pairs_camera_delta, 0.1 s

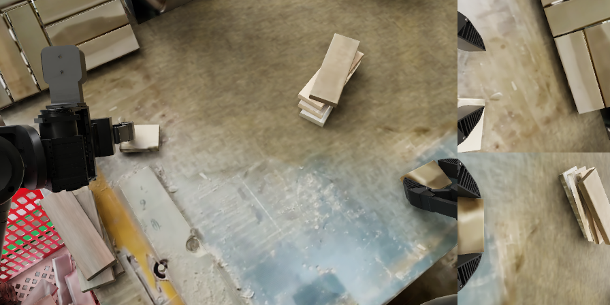R 322 39 716, -30 -20 93, 90 -40 20, 65. L -215 -36 743, -7 -13 99, 99 -9 6, 67. Camera 670, 0 -45 -89

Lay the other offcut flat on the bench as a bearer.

R: position x=+0 y=+0 z=+0 rotation rx=+0.0 ry=-0.1 rz=+0.0 grip=-11 | L: position x=+34 y=-7 z=-22 rotation rx=+0.7 ry=+1.6 rz=+1.9 grip=+27
